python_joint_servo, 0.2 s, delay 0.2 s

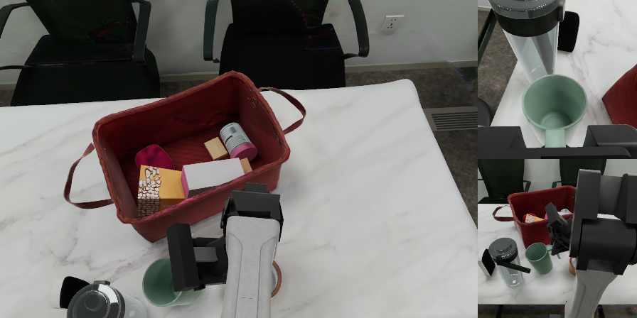R joints -6 98 72 -83 -44 -117, 257 66 107, -16 72 -68, 97 23 1, 18. Camera 148 -12 765, 47 1 -88, 0 -100 -1
arm.servo_j([-0.099, 1.709, 1.256, -1.449, -0.775, -2.043])
arm.gripper.move(0.018)

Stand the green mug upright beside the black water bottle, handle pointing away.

arm.servo_j([-0.101, 1.694, 1.220, -1.469, -0.803, -2.062])
arm.gripper.move(0.000)
